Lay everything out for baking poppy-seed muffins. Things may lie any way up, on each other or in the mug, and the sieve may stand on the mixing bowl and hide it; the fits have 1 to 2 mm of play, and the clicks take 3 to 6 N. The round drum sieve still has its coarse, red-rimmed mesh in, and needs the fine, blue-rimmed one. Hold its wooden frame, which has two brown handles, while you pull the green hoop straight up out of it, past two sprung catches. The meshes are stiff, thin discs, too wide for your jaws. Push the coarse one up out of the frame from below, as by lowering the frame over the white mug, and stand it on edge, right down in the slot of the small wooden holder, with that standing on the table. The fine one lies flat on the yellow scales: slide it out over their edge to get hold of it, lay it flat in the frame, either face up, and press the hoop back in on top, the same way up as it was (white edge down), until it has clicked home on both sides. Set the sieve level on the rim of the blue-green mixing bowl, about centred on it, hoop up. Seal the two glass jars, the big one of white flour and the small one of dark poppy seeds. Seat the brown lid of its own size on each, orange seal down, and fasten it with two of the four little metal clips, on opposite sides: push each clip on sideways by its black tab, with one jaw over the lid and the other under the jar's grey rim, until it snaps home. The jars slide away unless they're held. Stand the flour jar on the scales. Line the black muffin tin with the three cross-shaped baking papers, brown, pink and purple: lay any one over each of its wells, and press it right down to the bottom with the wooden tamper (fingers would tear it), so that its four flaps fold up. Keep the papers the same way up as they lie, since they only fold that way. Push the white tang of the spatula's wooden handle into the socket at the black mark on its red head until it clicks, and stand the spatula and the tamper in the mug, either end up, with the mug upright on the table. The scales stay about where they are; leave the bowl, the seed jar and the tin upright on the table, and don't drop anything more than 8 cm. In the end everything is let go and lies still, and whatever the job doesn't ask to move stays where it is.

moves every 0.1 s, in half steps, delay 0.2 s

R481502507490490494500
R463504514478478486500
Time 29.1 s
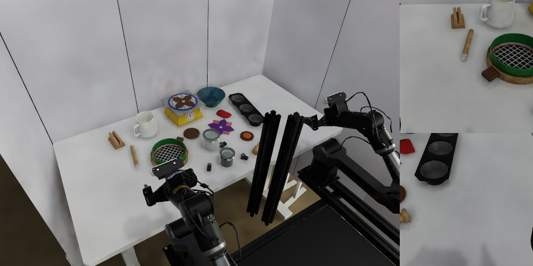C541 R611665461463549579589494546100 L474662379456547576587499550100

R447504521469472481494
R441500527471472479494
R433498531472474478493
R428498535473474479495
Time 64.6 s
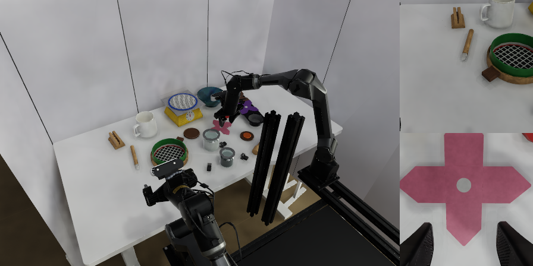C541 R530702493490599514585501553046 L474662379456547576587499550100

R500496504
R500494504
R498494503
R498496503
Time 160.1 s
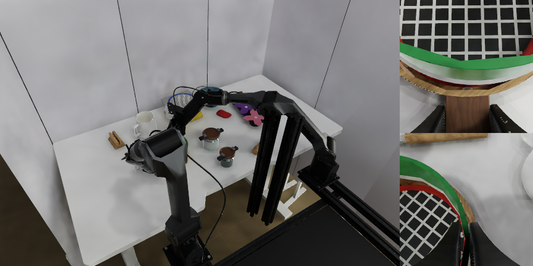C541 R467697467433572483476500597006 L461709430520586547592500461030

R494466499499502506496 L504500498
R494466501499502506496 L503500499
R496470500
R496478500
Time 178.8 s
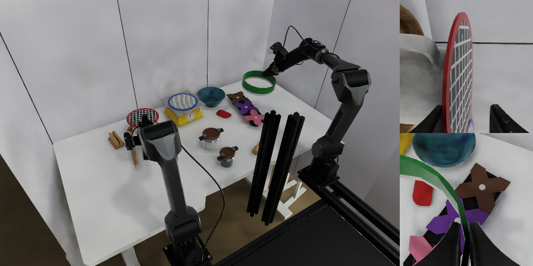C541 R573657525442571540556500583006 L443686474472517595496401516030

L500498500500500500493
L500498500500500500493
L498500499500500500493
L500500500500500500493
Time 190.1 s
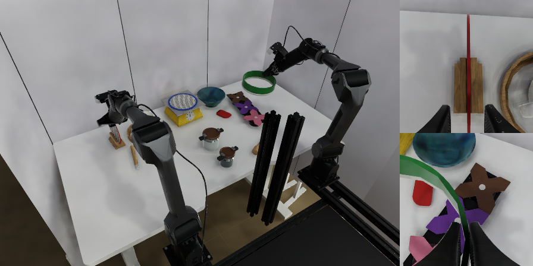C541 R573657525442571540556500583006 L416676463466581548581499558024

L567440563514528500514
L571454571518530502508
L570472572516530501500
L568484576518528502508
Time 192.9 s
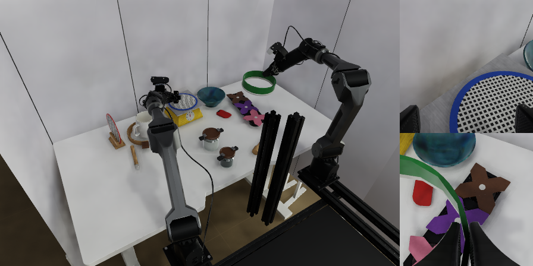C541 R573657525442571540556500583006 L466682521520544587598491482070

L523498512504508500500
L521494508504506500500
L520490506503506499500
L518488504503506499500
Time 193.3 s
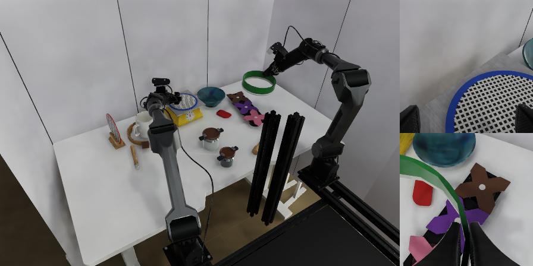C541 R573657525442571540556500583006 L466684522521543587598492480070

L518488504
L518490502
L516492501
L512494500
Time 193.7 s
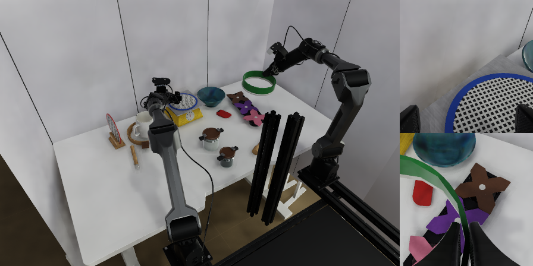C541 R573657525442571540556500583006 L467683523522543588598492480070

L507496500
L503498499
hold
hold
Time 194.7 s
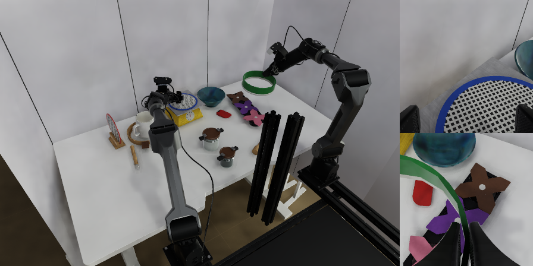C541 R573657525442571540556500583006 L469683523524542587597492477070

L499514509
L500516507
L500516507
L500514507
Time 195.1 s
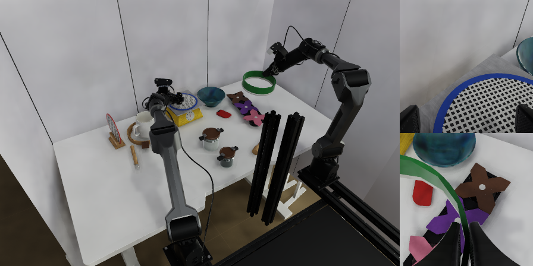C541 R573657525442571540556500583006 L469685525524542587597491477070

L499514506
L498514503
L496512502
L494516501
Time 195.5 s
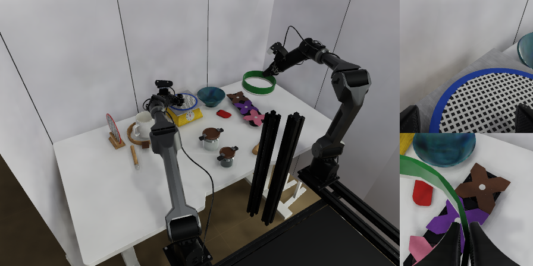C541 R573657525442571540556500583006 L470688525525542587597491476070

L494522499
L495526497
L493528496
L492520497
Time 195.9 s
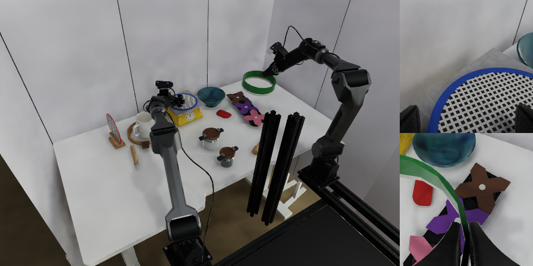C541 R573657525442571540556500583006 L470689525525542587597491476070

L494516499
L492516497
L492514497
L492514497
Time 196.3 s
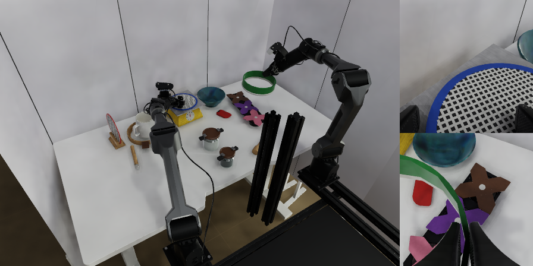C541 R573657525442571540556500583006 L470690525525541588597492476070

L492516497
L495514497
L500500500500500500500
hold
hold
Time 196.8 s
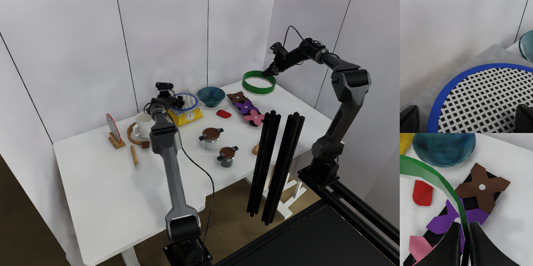C541 R573657525442571540556500583006 L470690525524541588597493477070

hold
L513500499
L525502497
L538502496
L545502495
L551502494
L551500494
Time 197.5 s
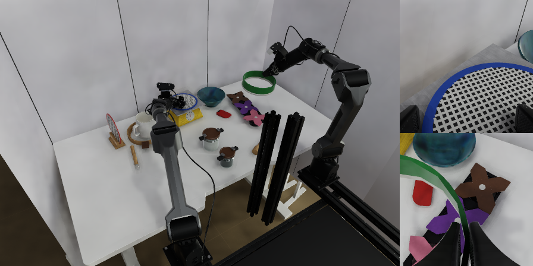C541 R573657525442571540556500583006 L471690525523541588597493478070

L554502493
L554500493
L541500495
L538502496
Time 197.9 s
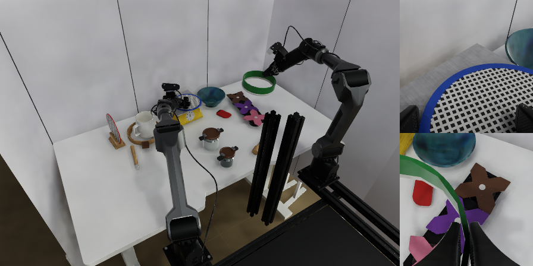C541 R573657525442571540556500583006 L477690524522541589597494478070

L535500496
L535500496
L533500497
L531502496
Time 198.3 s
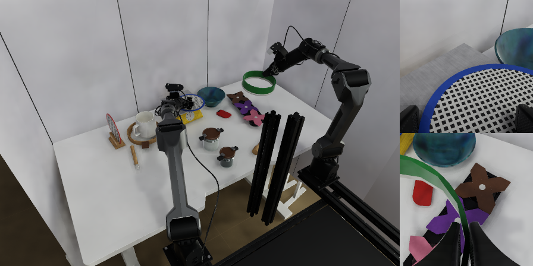C541 R573657525442571540556500583006 L480690524522541589597494478070

L531502496
L534500495
L535500496
L531500496
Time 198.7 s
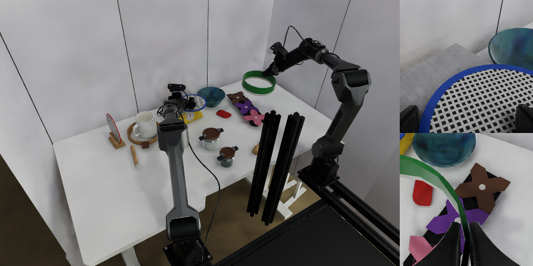C541 R573657525442571540556500583006 L483690523522541589597494478070

L525500497
L520500498
L517500499
L517500499
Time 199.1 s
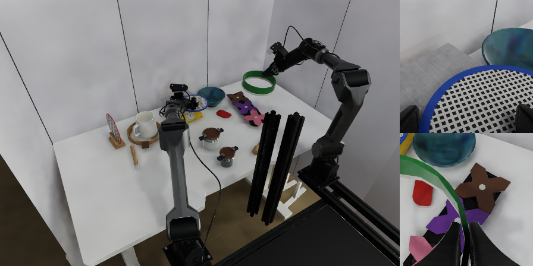C541 R573657525442571540556500583006 L485690523522541589597494478070

L517500499
L515500498
L510500499
L506502499
hold
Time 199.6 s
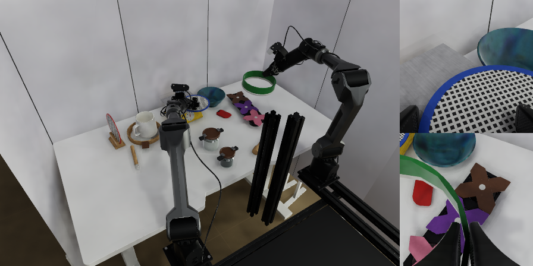C541 R573657525442571540556500583006 L486690523523541588597494477070

hold
L491492499
L482484498
L484470499
L483456501
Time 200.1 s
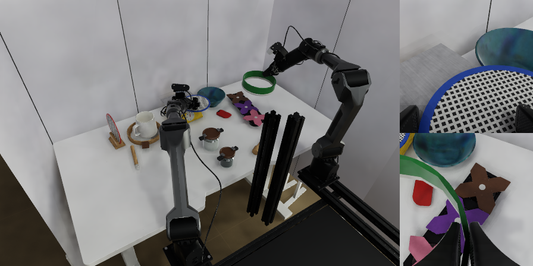C541 R573657525442571540556500583006 L487690523524541588597493477070

L482442503
L481428504506496501500
L486408496508484495495
L489392488509472489495
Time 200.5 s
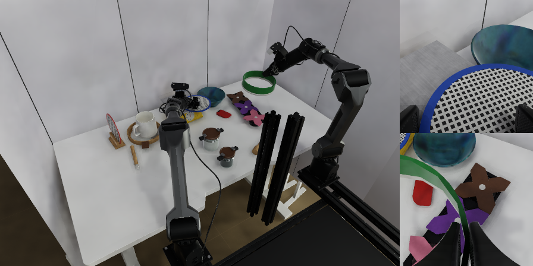C541 R573657525442571540556500583006 L487689522526544586597490476070

L494402480510462480493
L494422475509456475493
L493444474510456473493
L490454475512456470495
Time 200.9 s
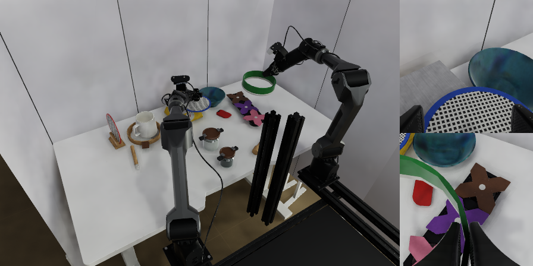C541 R573657525442571540556500583006 L489677519519542589598482488062

L488456474517460468494
L489456472521462466500
L485458474522468469495
L487460483523478474500
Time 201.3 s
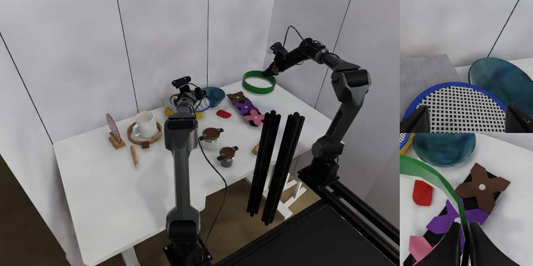C541 R573657525442571540556500583006 L491675513506540592593465509054

L492460483526482474500
L497460479529486469500
L500460474532486461500
L500460474534490457495
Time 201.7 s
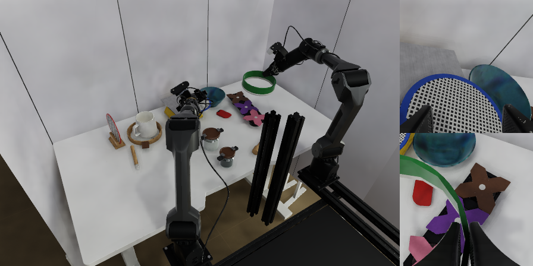C541 R573657525442571540556500583006 L492676508499534594584449519050

L499462476532494456495
L500464477530500455494
L500466477529502454500
L499468478527506453500
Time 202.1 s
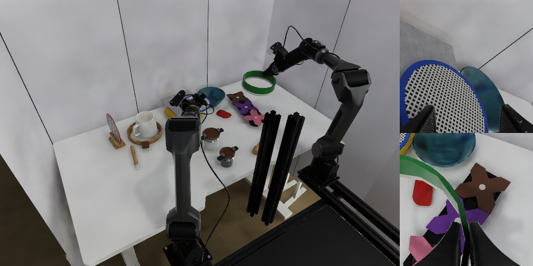C541 R573657525442571540556500583006 L493677503500525597566427518045

L497470479524508454500
L498476480521510454500
L501482479518512452500
L501488479515512453500
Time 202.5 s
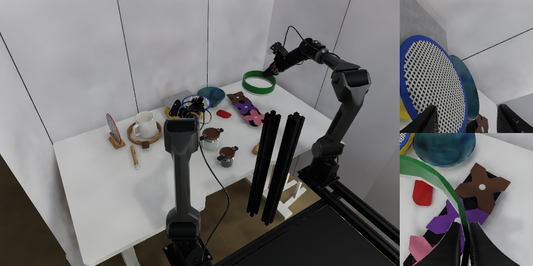C541 R573657525442571540556500583006 L495679498508517598544411512043

L502494482512514454500
L501514484506514457500
L501524487502514463500
L499524490499510471500
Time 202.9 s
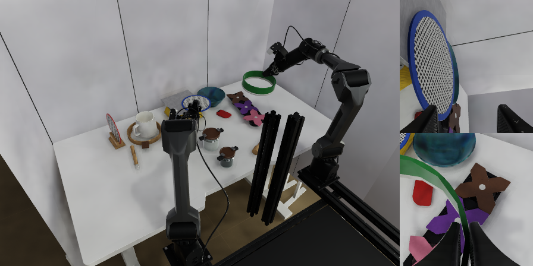C541 R573657525442571540556500583006 L496681494518510598515401508043

L500514504503506483500
L500504514507504493500
L502498520510502499500
L499484521513502501500
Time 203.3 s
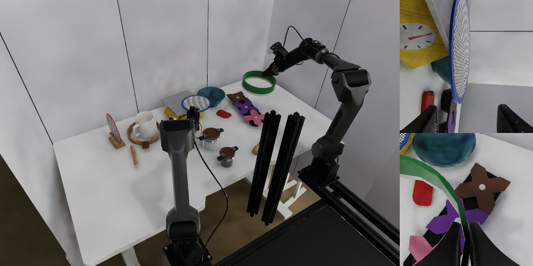C541 R573657525442571540556500583006 L497688492522512597502401512043

L500478519513502501500
L501478522513502501500
L501482522513502501500
L501484522512502503500
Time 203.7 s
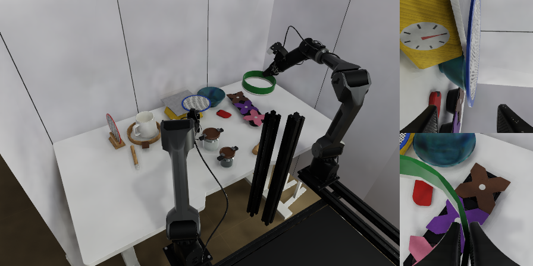C541 R573657525442571540556500583006 L497691494523513597501401513043

L502482520512502503500
L501476517512500503500
L499474513512500503500
L497472512512500503500
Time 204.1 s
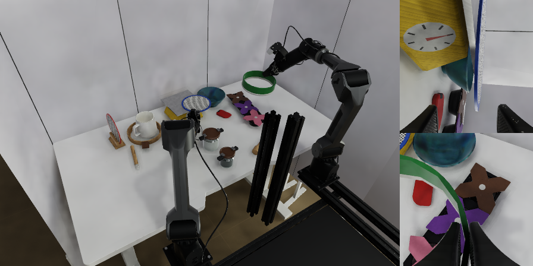C541 R573657525442571540556500583006 L498693496523513596501401513043

L495472511512500503500
L495472511512500503500
L495472511512500503500
L495476508511500502500
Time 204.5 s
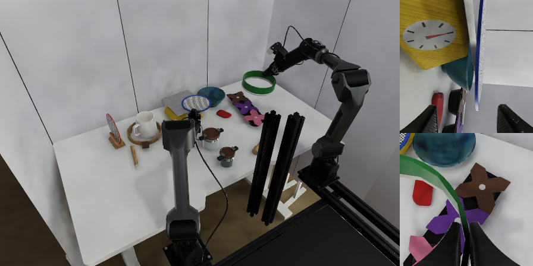C541 R573657525442571540556500583006 L498693496523512596501401512043

L495484504508500503500
L496492502
L494498501
L494500501
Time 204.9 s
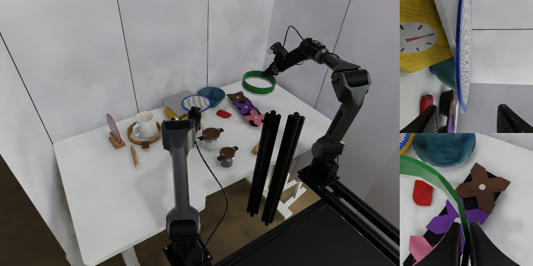C541 R573657525442571540556500583006 L499690497524508597503400508043

L496502500
hold
hold
hold
hold
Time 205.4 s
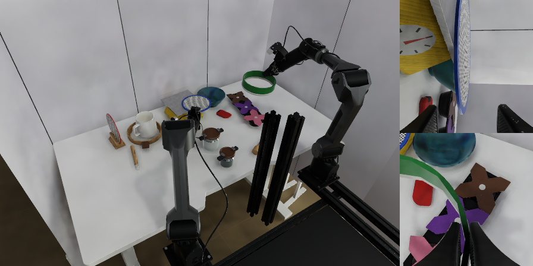C541 R573657525442571540556500583006 L498690497523507597503400507043

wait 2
L508500521
L514498542
L518498551499500497500
L521502549
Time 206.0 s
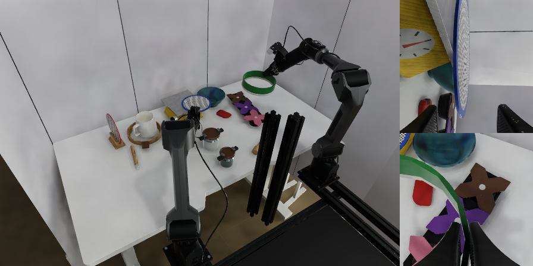C541 R573657525442571540556500583006 L498690499523507597503400506043

L517506529
L510508514
L508506503
L508504503
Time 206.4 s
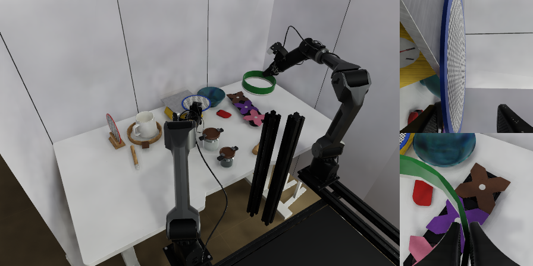C541 R573657525442571540556500583006 L499690506523506597503400505042

L506502501
L506502501
L507502500498500499495
L504500500500500500495
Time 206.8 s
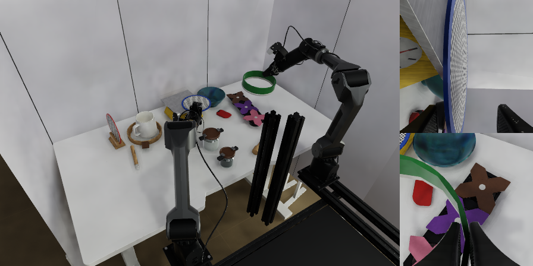C541 R573657525442571540556500583006 L500690506523507597502400506042

L503500499500500500493
L500500500500500500493
L500500500500500500493
L500500500500500500493
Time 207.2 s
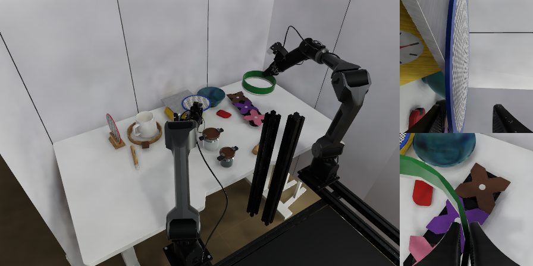C541 R573657525442571540556500583006 L500690506523507597502400507034

L500500500500500500493
L500500500500500500493
L500500500500500500493
L500500500500500500493
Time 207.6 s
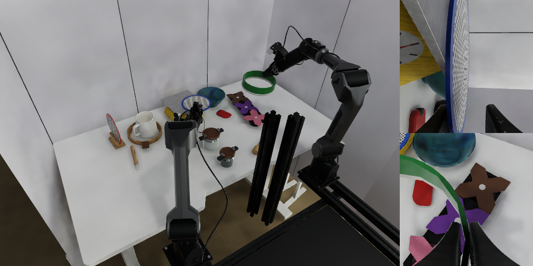C541 R573657525442571540556500583006 L500690506523507597502400507024

L500500500500500500493
L500498500500500500493
L500498500500500500494
L500498500502500501495
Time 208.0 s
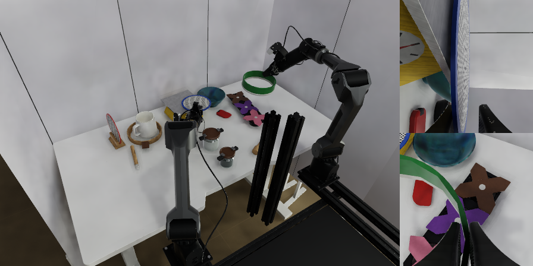C541 R573657525442571540556500583006 L500690506523507597502400507014

L500498500502500501495
L500498500502500501495
hold
hold
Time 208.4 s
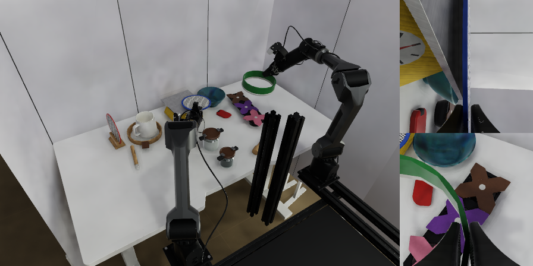C541 R573657525442571540556500583006 L500690506523507597502400507003

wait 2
L501474498500502500506
L501446498
L471450489500494500500
L441460482503486499500
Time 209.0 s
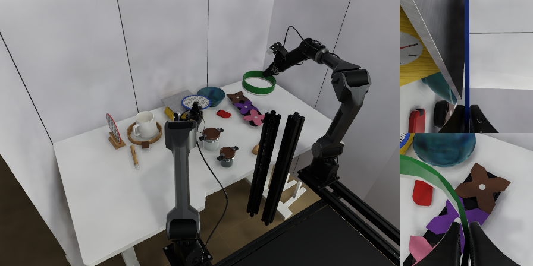C541 R573657525442571540556500583006 L500689506523508597502400508002

L419478475501480498500
L422492477501482498500
L423490473501482498500
L421484467503480499500
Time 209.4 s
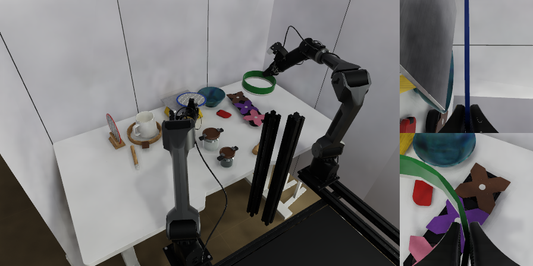C541 R573657525442571540556500583006 L491685504515508598501400508003

L417482463504478500500
L435482471504482500500
L435484469504482500500
L427486462504480500500
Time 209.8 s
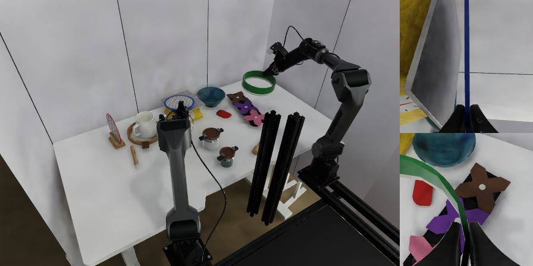C541 R573657525442571540556500583006 L482685500506508599500400508003

L420486455504478500500
L438486464503484502500
L437486461503482502500
L432486455503480502500
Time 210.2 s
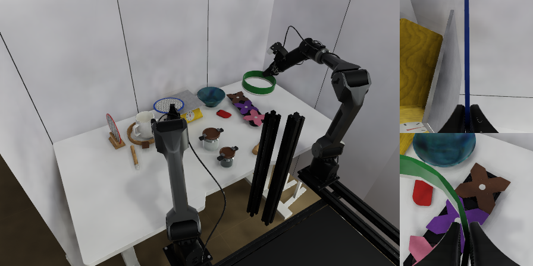C541 R573657525442571540556500583006 L471685494496508600499400508003

L429486451502478501500
L441486458502482501500
L450486464503484502500
L456488465503486502500
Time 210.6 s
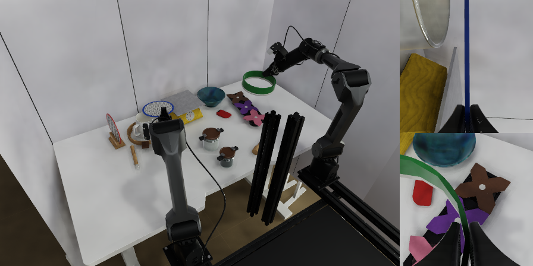C541 R573657525442571540556500583006 L461684488486508599498400508003

L462488467503488502500
L467488470503490502500
L469488474502490504500
L474488477501492503500
